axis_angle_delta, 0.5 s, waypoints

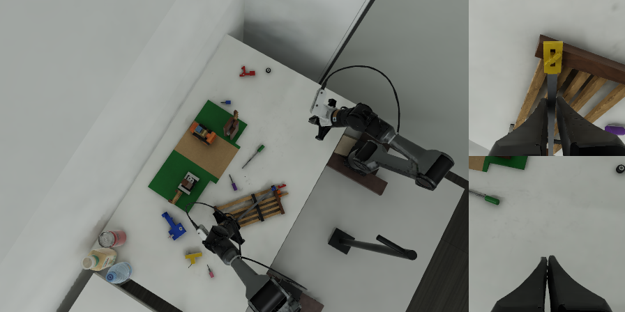R 224 -300 160, 46 6 -88, 14 -99 1, 0. L 285 141 33, -11 -30 -95, 94 -33 -1, 7. Camera 291 131 1440, 8 -14 -99, -86 -50 0

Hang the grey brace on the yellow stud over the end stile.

right position: 0.0 0.0 0.0; rotation: 0.24 -0.87 -0.42 0.1
left position: 0.1 0.0 0.0; rotation: -0.01 -0.82 0.57 0.4; gripper: 0.7
